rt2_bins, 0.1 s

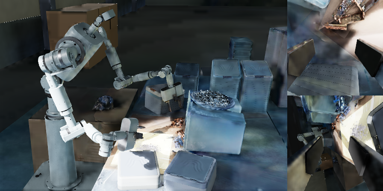R 407 -344 190, 37 86 -35, -15 -31 -94, 47. L 581 257 92, 19 17 -97, -84 -48 -25, 76. Camera 570 -1774 921, -10 93 -34, 99 10 0

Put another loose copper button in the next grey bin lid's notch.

0 128 128 128 128 128 128 115 132 128 122 123 135 125 37
